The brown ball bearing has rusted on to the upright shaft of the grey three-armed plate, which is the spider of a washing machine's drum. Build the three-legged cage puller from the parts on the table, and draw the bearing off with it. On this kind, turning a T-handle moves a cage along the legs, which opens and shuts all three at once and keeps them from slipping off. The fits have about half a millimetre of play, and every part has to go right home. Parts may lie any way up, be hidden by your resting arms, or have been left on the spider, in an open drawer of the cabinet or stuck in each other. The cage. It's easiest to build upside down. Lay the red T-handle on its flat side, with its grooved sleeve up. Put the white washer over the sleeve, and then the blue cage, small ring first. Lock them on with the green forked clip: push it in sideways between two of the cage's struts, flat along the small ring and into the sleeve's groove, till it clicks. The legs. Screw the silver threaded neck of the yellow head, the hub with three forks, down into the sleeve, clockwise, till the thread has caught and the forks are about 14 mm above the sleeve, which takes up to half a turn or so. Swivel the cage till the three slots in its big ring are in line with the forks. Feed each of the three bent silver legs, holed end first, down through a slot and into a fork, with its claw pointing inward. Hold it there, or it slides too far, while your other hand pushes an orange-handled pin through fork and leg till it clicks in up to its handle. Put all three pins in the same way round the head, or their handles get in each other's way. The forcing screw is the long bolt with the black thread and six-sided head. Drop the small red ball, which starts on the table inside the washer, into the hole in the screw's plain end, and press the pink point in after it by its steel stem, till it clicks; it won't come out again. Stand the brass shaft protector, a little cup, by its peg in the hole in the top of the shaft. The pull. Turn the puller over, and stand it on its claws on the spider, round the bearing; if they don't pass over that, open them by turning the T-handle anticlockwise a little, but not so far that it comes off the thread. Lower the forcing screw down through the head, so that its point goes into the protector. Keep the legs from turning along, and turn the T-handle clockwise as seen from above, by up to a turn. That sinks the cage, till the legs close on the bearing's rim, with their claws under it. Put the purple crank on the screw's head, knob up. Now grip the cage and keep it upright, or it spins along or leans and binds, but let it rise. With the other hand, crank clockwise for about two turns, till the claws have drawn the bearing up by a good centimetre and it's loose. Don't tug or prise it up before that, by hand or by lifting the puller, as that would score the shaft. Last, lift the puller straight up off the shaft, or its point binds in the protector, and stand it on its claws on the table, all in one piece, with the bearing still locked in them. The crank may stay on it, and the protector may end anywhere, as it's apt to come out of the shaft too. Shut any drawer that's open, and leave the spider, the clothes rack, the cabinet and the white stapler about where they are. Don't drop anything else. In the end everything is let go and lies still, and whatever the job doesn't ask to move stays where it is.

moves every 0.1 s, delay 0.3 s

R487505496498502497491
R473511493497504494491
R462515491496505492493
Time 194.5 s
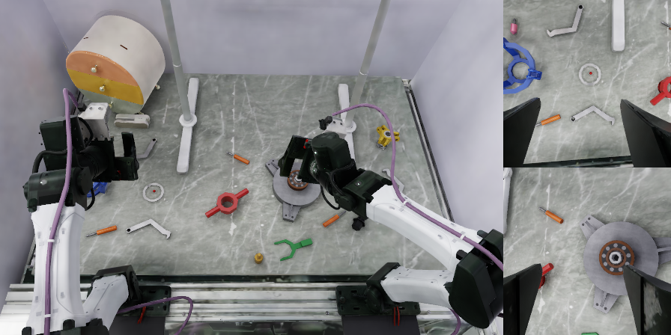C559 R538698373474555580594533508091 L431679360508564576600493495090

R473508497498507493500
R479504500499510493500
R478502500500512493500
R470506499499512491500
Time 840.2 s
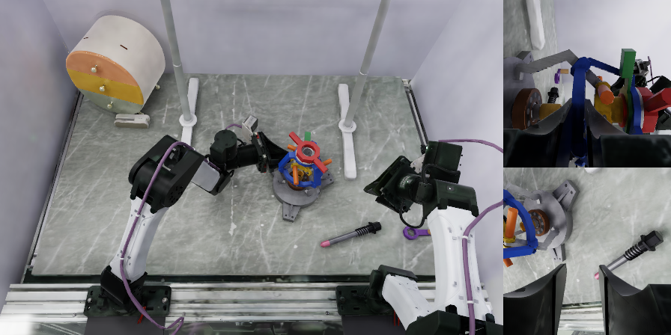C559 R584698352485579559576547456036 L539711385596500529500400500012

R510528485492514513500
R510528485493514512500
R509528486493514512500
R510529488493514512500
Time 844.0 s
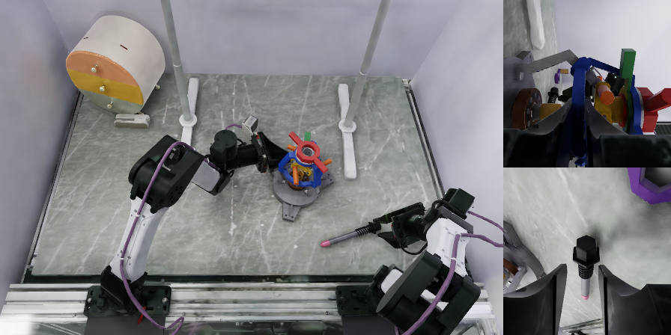C559 R596728342486586548533550420033 L539711385596500529500400500012

R504509505
R503509505
R502509506
R503506505
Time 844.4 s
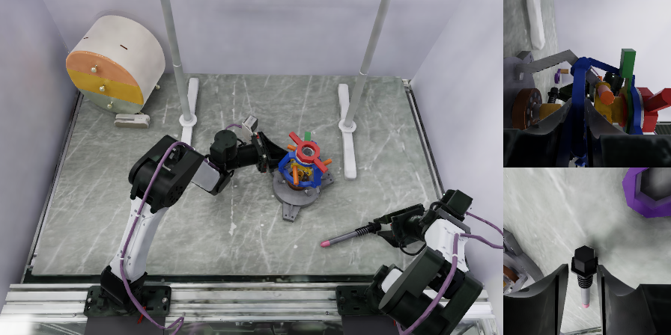C559 R597731343488586549531550419031 L539711385596500529500400500012

R503504504
R504502502
R503502501500501499468
R502502500499500499468
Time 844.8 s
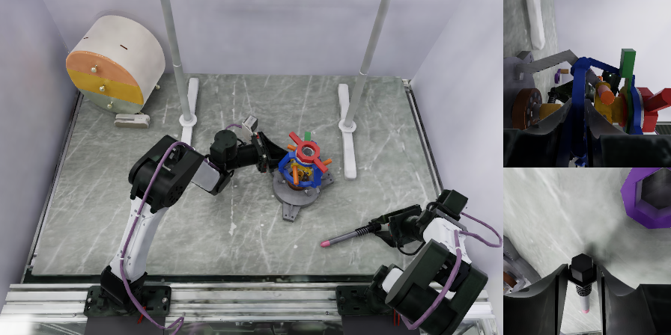C559 R597733344487586549530550419031 L539711385596500530500400500012

R502502499499500499478
R502501499499500499478
R502501500499500499478
hold
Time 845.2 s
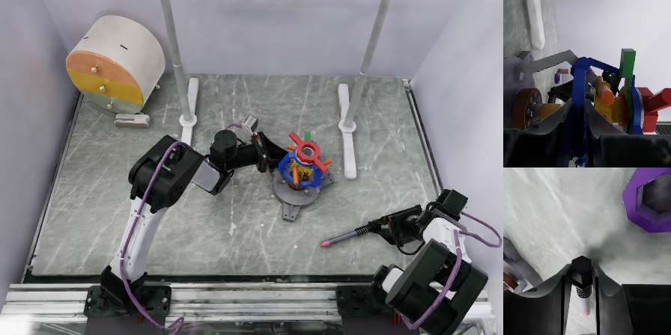C559 R597733345488586549530551419022 L539711385596500530500400500012

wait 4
R500492500
R500485500500500500490
R499474500
R499463500
R489450505
R479444507502499502490
R469442508501499502490
R467442506501501502490
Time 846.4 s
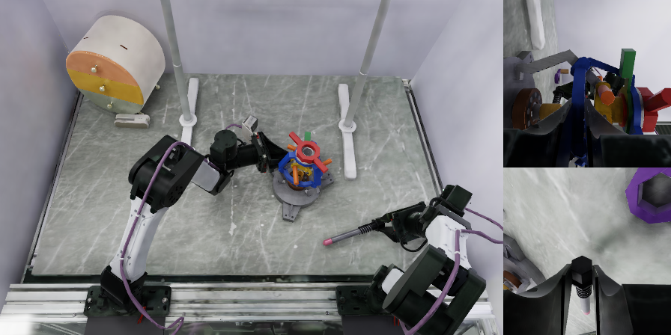C559 R599728345492587549531549418022 L539711385596500530500400500012

R469443506500502501490
R472444506501503500490
R474444507502504498490
R475444507503504496490
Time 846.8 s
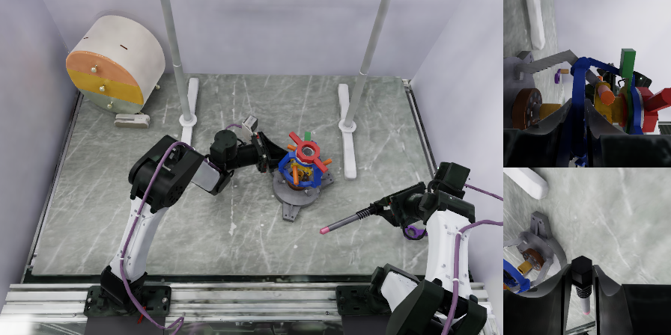C559 R591711350492585552538551423022 L539711385596500530500400500012

R477443507505504494490
R479443509506504492490
R480444510507504490490
R481446511508503487490
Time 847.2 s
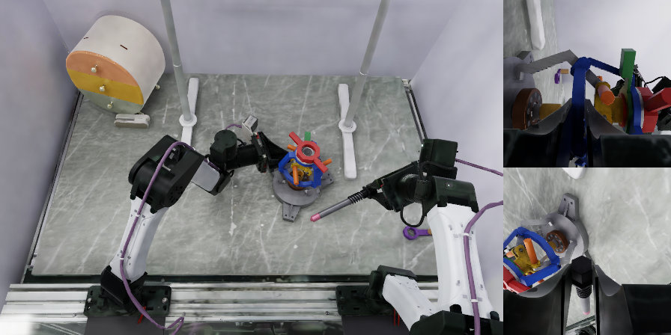C559 R582694354495583556544552427022 L539711385596500530500400500012

R483448512509503485490
R486449512511503484490
R489451512513504483490
R491454512514504483490
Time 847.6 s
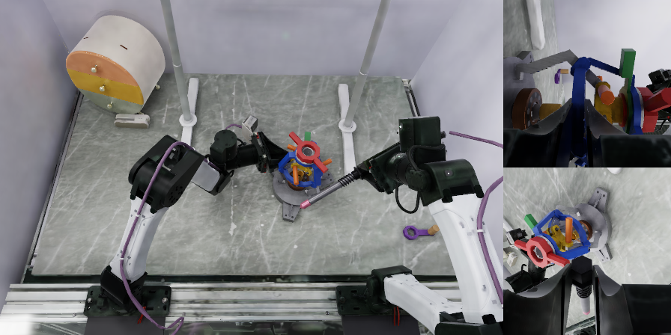C559 R572677358501578563554553434022 L539711385596500530500400500012

R493457511514503482490
R495458512515503482490
R496461512515503481490
R496463512516502481490
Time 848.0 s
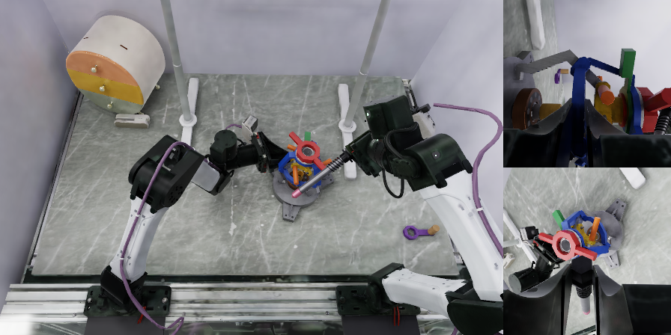C559 R563665362510571570566548442022 L539711385596500530500400500012

R497464512516501481490
R498464512517501481490
R498463512517500481490
R496463513518500481490
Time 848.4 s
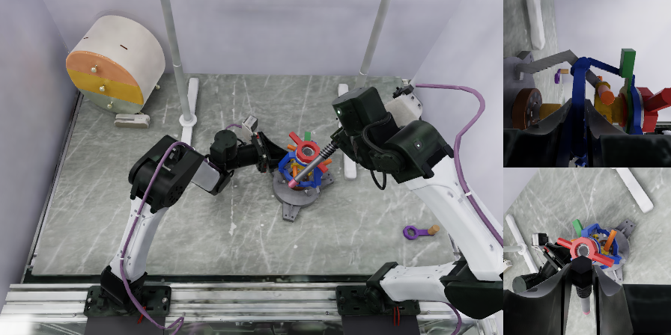C559 R556656366518559579576543451022 L539711385596500530500400500012

R495463514518499481490
R494463514519499482490
R494463514519499482490
R494465513519499482490
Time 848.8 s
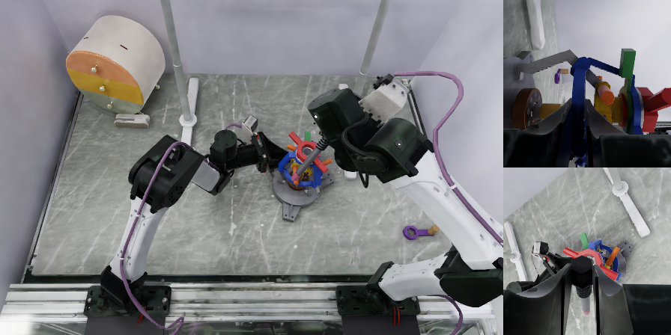C559 R552651368524546586586532459022 L539711385596500530500400500012

R494471513518499481490
R494473512518499481490
R494471510518498482490
R495467508519498485490
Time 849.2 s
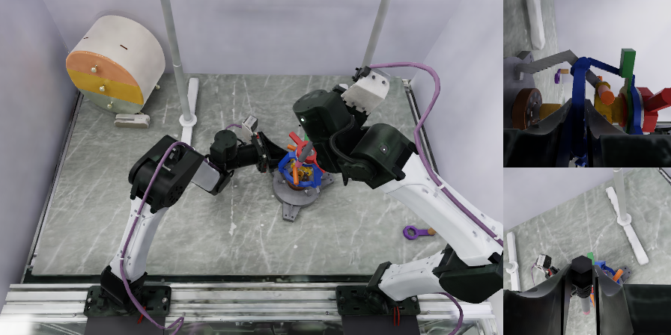C559 R547645372525529592593521469022 L539711385596500530500400500012

R500467505516500491490
R504473503513501496490
R506480501510502500490
R507488499507501501490
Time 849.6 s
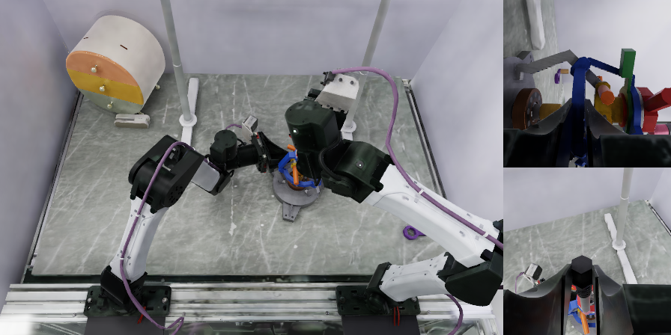C559 R542645375524513596597503476022 L539711385596500530500400500012

R506492498506501501490
R504494498505500502490
R504495498505500502490
R504494498505500502490
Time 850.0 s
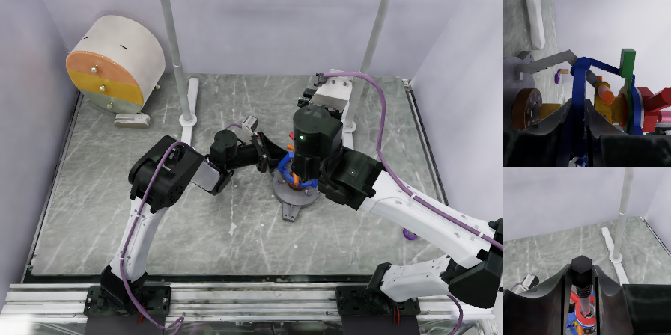C559 R542643377524505597597499476022 L539711385596500530500400500012

R505491497504500503490
R505488497504500503490
R505487496503500504490
R505487496503500504490
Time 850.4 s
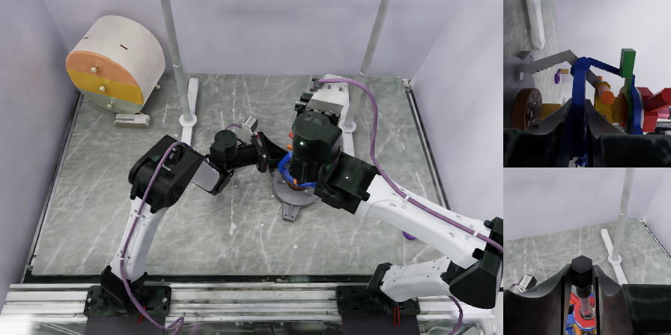C559 R542645377525503597597497475022 L539711385596500530500400500012

R505489496503499503490
R505490497503499503490
R503492498502500502490
R500498500
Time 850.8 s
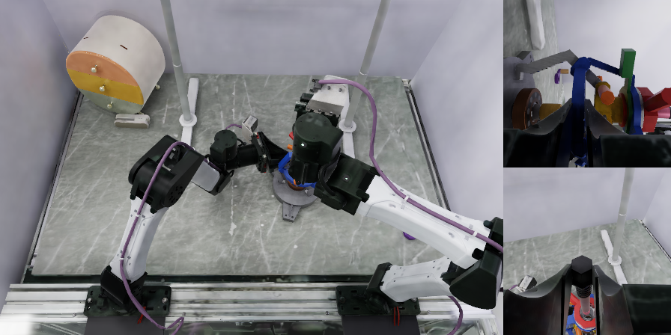C559 R542645377525502597597498475022 L539711385596500530500400500012

R498503502
R497504502
R497504502
R497504502
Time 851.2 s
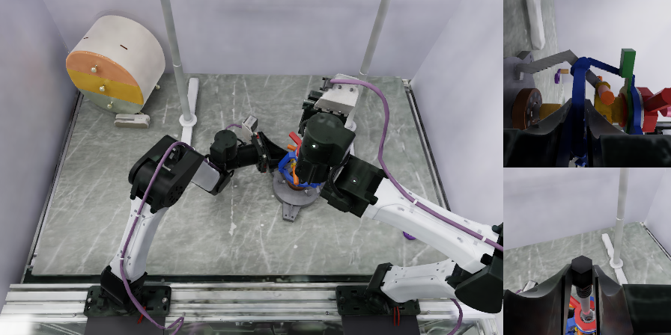C559 R544641376525500597597502475022 L539711385596500530500400500012

R498503501
hold
hold
hold
R500504498 L499499500
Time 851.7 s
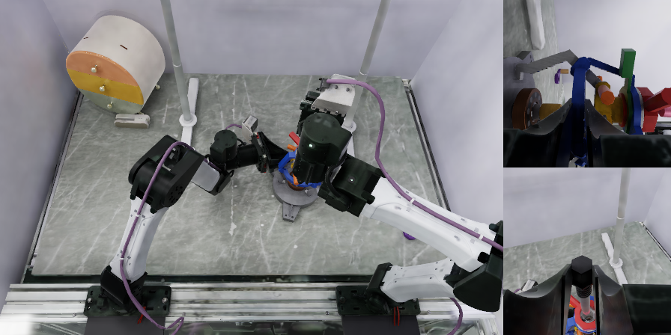C559 R543642376525500597597501475022 L539711385596500530500400500012

R499508496 L498499499
R499512496500501500490 L497499498
R500514496 L496499497
R502512498 L497500498
R503510499 L497500498
R503511499501501502490 L498500499
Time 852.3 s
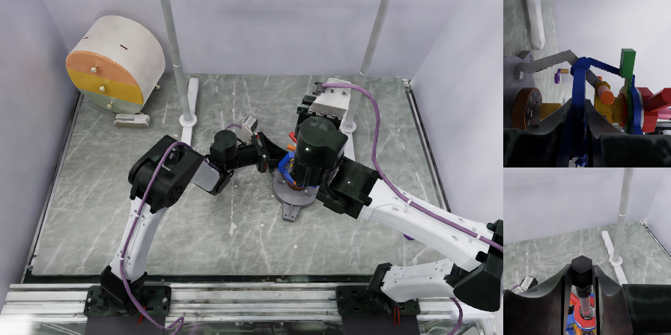C559 R542646376524501597597499476022 L538710384596500530500400501012

R503512499501501503490 L498500499
R504516499501501503490 L498500499
R504519499502501503490 L498500499
R503521499502501504490 L498500499
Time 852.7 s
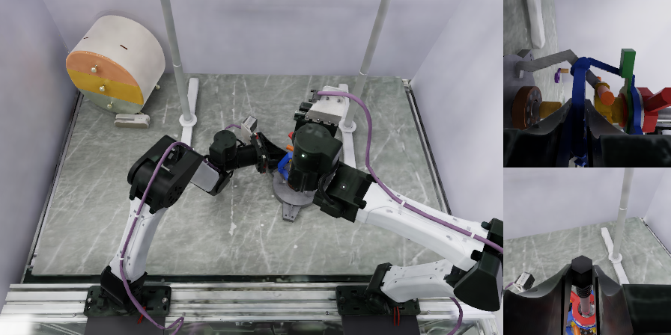C559 R542650376525501597597498475022 L538710384596500530500400501012

R503522499503501504490
R503520499503501505490
R503519500503501505490
R502511500503501505490
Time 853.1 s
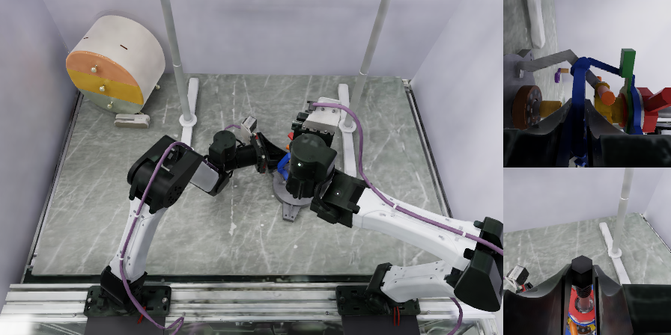C559 R542658375525502597597496475022 L538710384595500530500400501012

R502510500502501504490
R501511501502501503490
R501513501501501503490
R501511501
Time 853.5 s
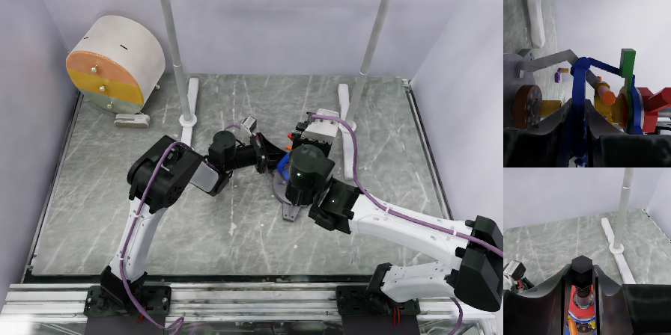C559 R542664375525501597597498475022 L538710384595500530500400500012

R501509501
R501508501501501503490
R501511501501501502490
R501512501
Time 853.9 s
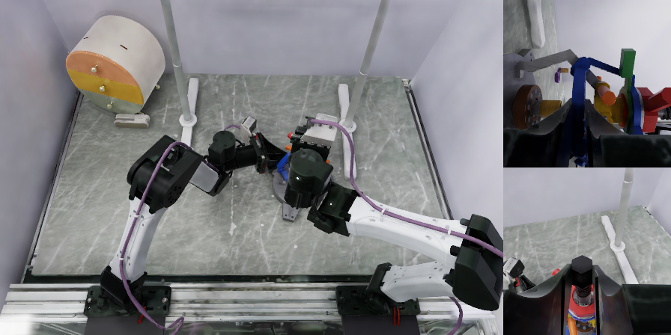C559 R542667375525501597597498475022 L538710384596500530500400500012

R501514501
R501513501
R500512501 L502500498
R500507501 L502500499
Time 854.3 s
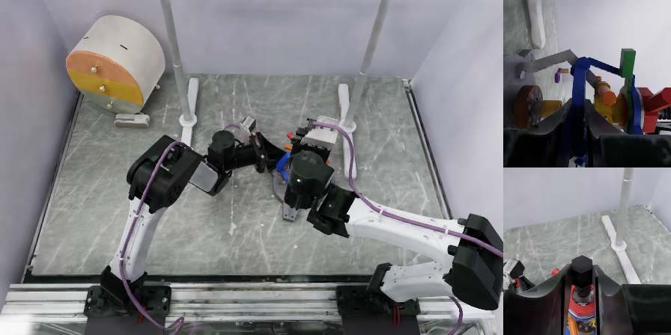C559 R543668375526500597597501474022 L537710384595500530500400500012

R500504500
R500504500
R501504500
R501504501
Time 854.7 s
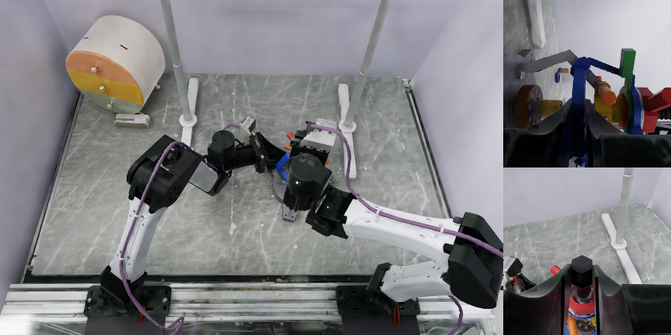C559 R542670375526501597597500474022 L537711384595500530500400500012

R500503501
hold
hold
hold
hold
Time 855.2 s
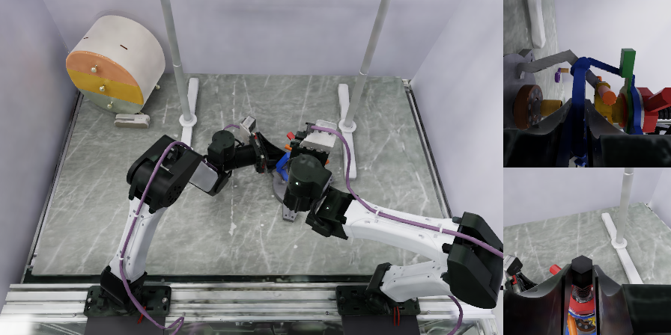C559 R543671375526501597597500474022 L537711384595500530500400500012

hold
R500503500 L501499501
R501506500 L502499500
R501509500
R500511501
R500511501
R500510501499501500490
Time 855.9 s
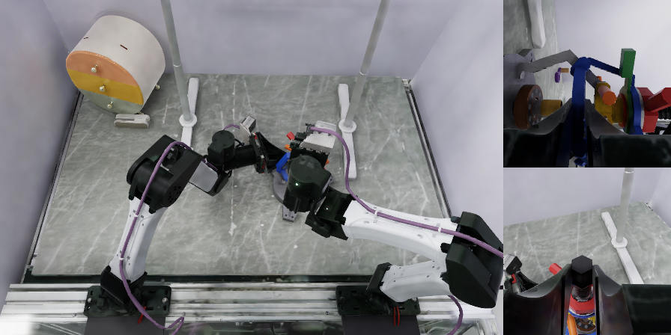C559 R543672375526501597597500474022 L537711384596500530500400500012

R501509501
R500511502
R500514502
R500514502
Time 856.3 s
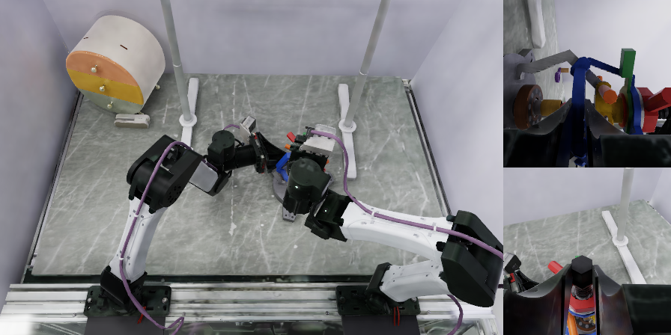C559 R543674375526500597597501474022 L537711384596500530500400500012

R500516501
R500515501
R500515501
R499515501497499498490
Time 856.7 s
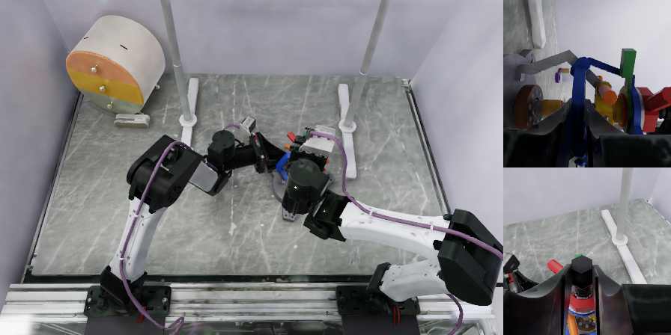C559 R543675375527500596596501473022 L537711384595500530500400500012

R498515502497499498490
R498515502497499498490
R498515502497499498490
R498515502497499498490
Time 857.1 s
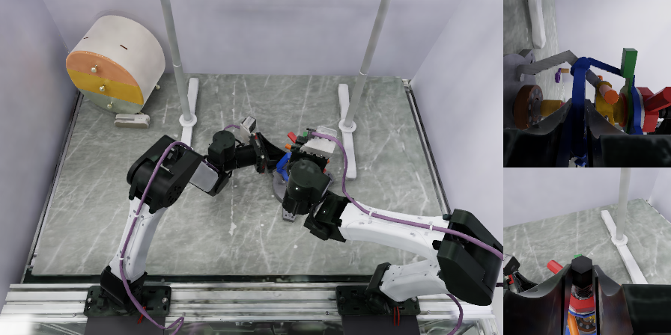C559 R543675375528500596596503472022 L537711384595500530500400501012

R498515502497499498490
R498515502497499498490
R499508501498499499490
R500501500500500500490
R500501500500500500516
R500502500500500500516
R500502500500500500515
R500503500
R500503500
R500503500
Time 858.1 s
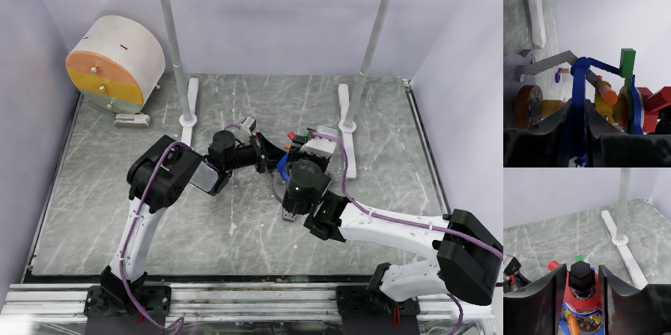C559 R543675375528499596596504472036 L538711384595500530500400501012

R500503500
R500503500
hold
hold
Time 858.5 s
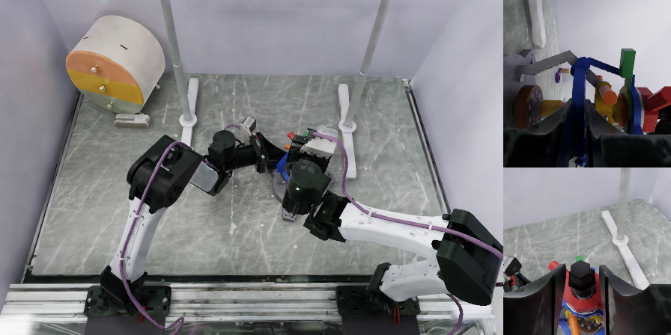C559 R543675375528499596596504472037 L538711384595500530500400501012

hold
hold
hold
R499495495
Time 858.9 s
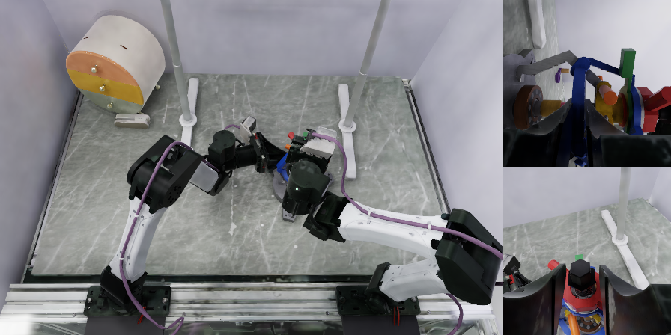C559 R543676375528500596596503472037 L538711384595500530500400501012

R498490490
R497482483
R496472477
R502471483494499502463
R508475491487497502463
R513485497481494501476
R516501499476491497500
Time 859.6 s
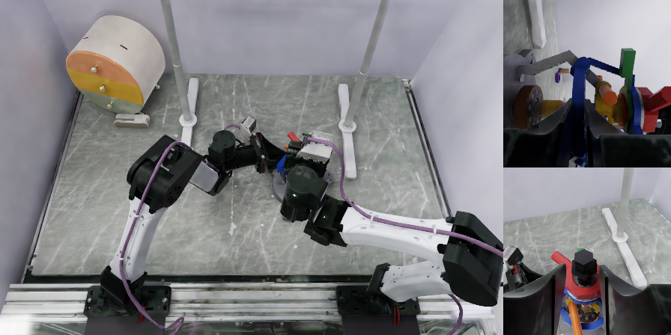C559 R541674371525501597597501475030 L538711384595500530500400501012

R516513498472489495500
R514515497471487495500
R512512495471487497500
R510510495472486498500
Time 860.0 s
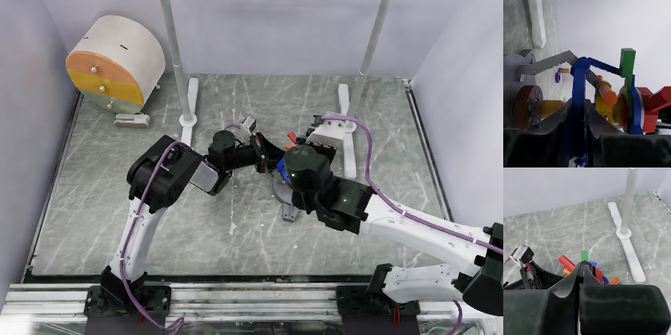C559 R542666371519514597598502480000 L538711384595500530500400501012

R509510495472486498500
R507512495473486499500
R506513495473485498500
R506512494473484499500
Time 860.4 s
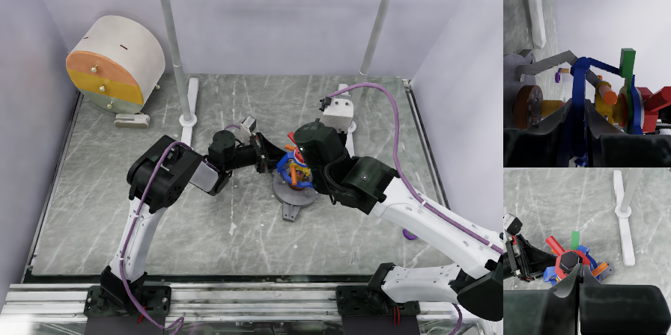C559 R547669371510539592600495491000 L538711384595500530500400501012

R505511494474484499500
R505511494475484500500
R505512494475483500500
R505513494476483500500
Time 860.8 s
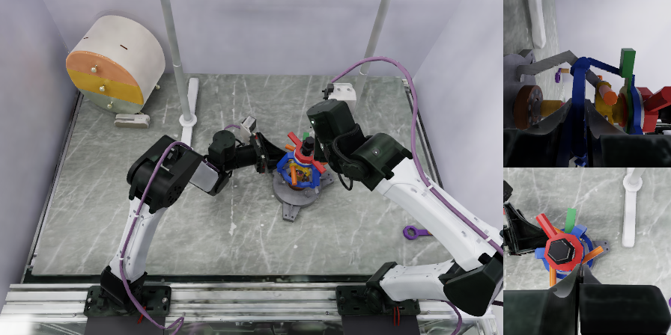C559 R550673372502562579600494503000 L538711384595500530500400501012

R505512494476483500500
R505511494478484500500
R503505494484487501500
R501503494491491501500
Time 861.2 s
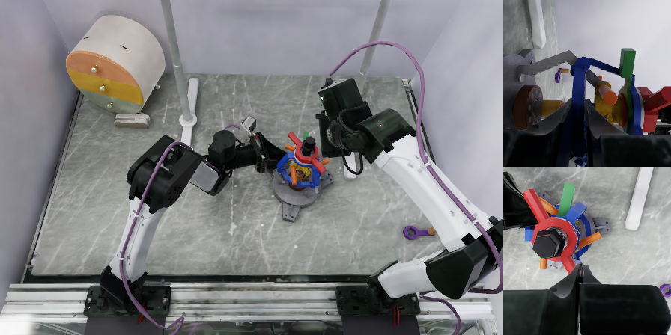C559 R552679371494580560599496515000 L538711384595500530500400501012

R500501495497493501500
R500500498500496502500
R501502500501497501500
R501504501
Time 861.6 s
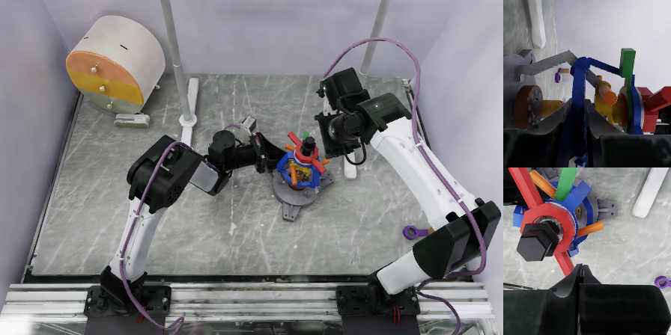C559 R553684370489589544597499525000 L538711384595500530500400501012

R501502504503498501500
R500499505505499502500
R500495506505499502500
R500492506506499502500
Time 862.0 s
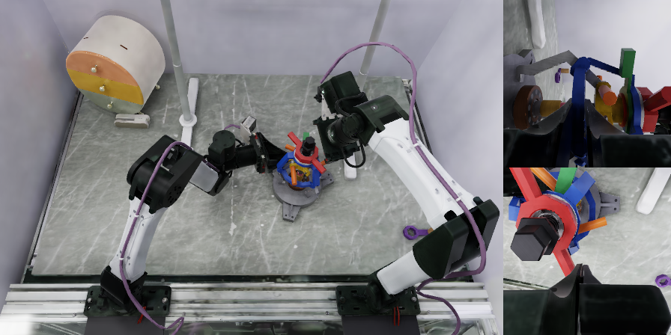C559 R554687369489591540596499527000 L538711384595500530500400501012

R500489506506499502500
R500489506506499502500
R501490505505499502500
R501490504505499502500
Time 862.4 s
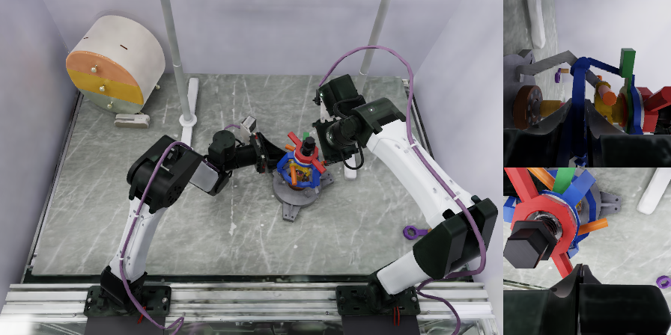C559 R554689369489591540596499527000 L538710384595500530500400500012

R501493503503499501500
R501497502
R500500502
hold
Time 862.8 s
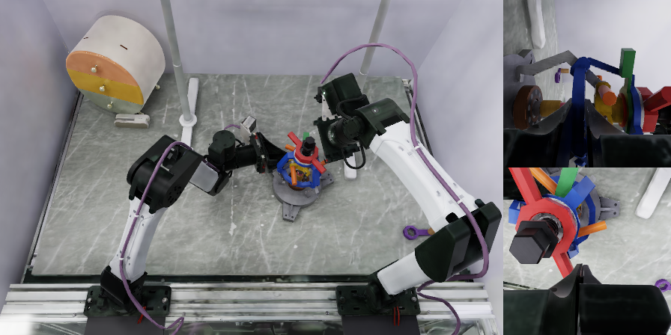C559 R554686369488589543596500528000 L538710384595500530500400500012

hold
hold
hold
R499505500 L501500501
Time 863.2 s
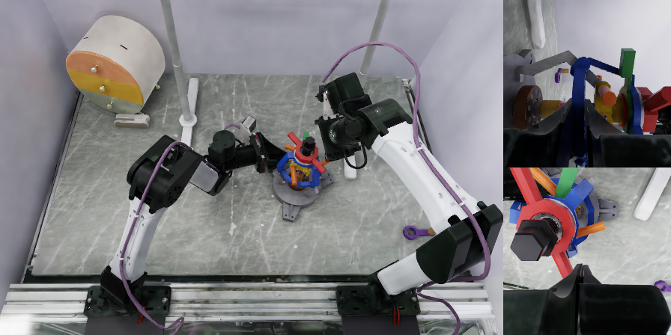C559 R554686370487589544596499529000 L538710384595500530500400500012

R499510500500501501500 L502500501
R500514499 L502500501
R501518497 L502500501
R496512492502501501500 L502500501
R491504488504501502500 L502501501
R485499485505501502500 L502501501
R480497485505501502500 L502501501
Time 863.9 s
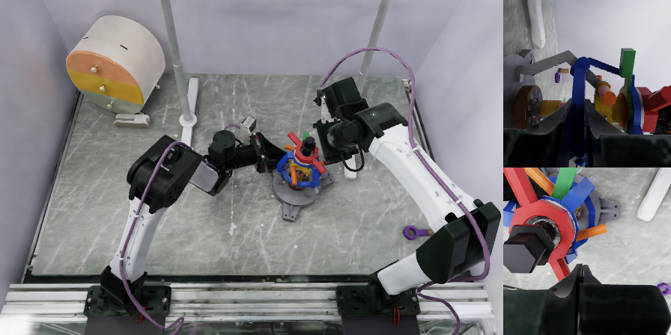C559 R554690370488589543596500529000 L538710384595500530500400500012

R479499487503502501500 L502502501
R478502488 L502502500
R477503491 L501502500
R476504493 L501502500
